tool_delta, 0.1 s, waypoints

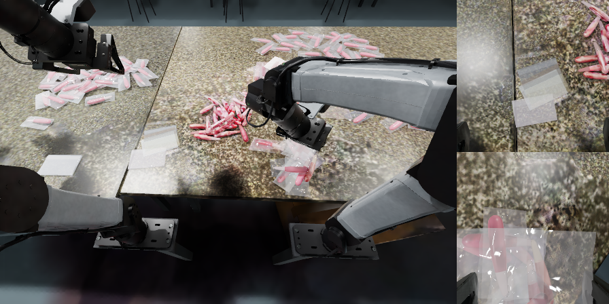R 215 415 320, 60 77 21, 66 -32 -68, 75. L -286 233 373, 3 87 50, 100 -1 -5, 98. Camera 548, -1 83 55, 100 2 0

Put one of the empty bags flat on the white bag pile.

R460435455525509472495 L495472497506500490500
